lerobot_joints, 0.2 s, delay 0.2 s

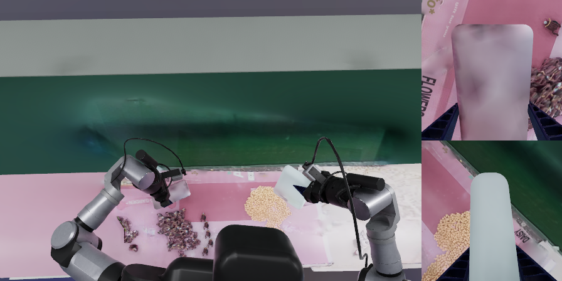R joints -18 -55 -13 -119 -80 87 -117, 398 -243 245, 43 52 -74, 82 -57 7, 42. L joints -31 62 -25 -103 77 82 119, 352 245 97, 4 -32 -95, -89 -44 11, 76. Camera 44 59 1234, 45 3 -89, 8 -100 1
{"right_j1.pos": -18.4, "right_j2.pos": -54.7, "right_j3.pos": -13.3, "right_j4.pos": -119.3, "right_j5.pos": -80.2, "right_j6.pos": 87.0, "right_j7.pos": -116.9, "right_grip.pos": 41, "left_j1.pos": -31.5, "left_j2.pos": 62.3, "left_j3.pos": -24.8, "left_j4.pos": -103.0, "left_j5.pos": 77.4, "left_j6.pos": 82.4, "left_j7.pos": 119.4, "left_grip.pos": 74}

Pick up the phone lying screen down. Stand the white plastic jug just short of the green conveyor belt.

{"right_j1.pos": -38.5, "right_j2.pos": -47.8, "right_j3.pos": 5.6, "right_j4.pos": -115.3, "right_j5.pos": -78.2, "right_j6.pos": 88.7, "right_j7.pos": -116.5, "right_grip.pos": 20, "left_j1.pos": -27.2, "left_j2.pos": 62.5, "left_j3.pos": -18.7, "left_j4.pos": -114.1, "left_j5.pos": 85.0, "left_j6.pos": 81.8, "left_j7.pos": 101.4, "left_grip.pos": 53}
